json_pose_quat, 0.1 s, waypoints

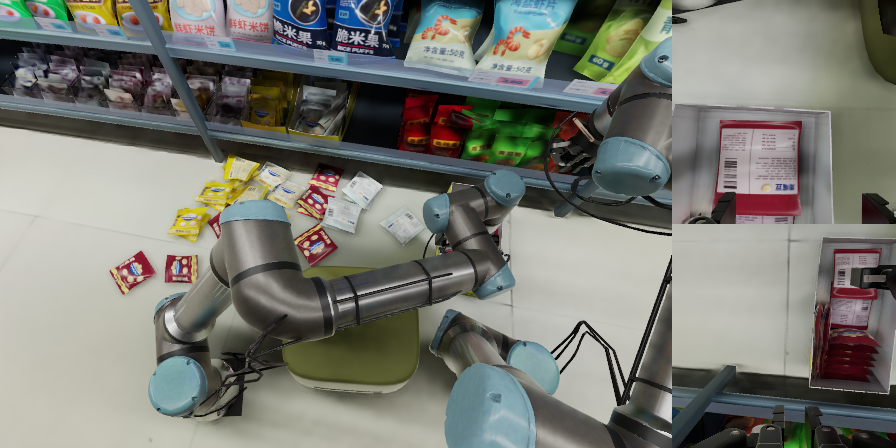R 374 -470 431, 22 -19 -96, 24 96 -14, 18. L 307 -310 139, -4 1 -100, 22 97 1, 88. Camera -39 23 1003, 46 0 -89, -4 -100 -2
{"right": {"position": [0.374, -0.470, 0.431], "rotation": [0.120, 0.113, 0.983, -0.083], "gripper": 0.018}, "left": {"position": [0.307, -0.310, 0.139], "rotation": [0.019, -0.113, -0.993, -0.005], "gripper": 0.088}}

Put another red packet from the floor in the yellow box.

{"right": {"position": [0.374, -0.469, 0.431], "rotation": [0.121, 0.111, 0.983, -0.085], "gripper": 0.019}, "left": {"position": [0.398, -0.222, 0.144], "rotation": [0.020, -0.052, -0.998, -0.001], "gripper": 0.087}}
